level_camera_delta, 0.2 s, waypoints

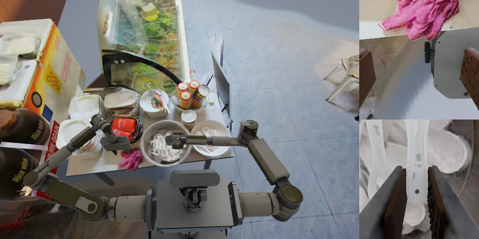R -35 1276 581, -2 98 20, 100 1 6, 14. L -375 1157 476, 0 100 -3, 100 0 2, 66. Camera 1385, -1 85 52, 100 2 0

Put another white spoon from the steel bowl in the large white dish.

R510475502500500500486 L518502511499500500487
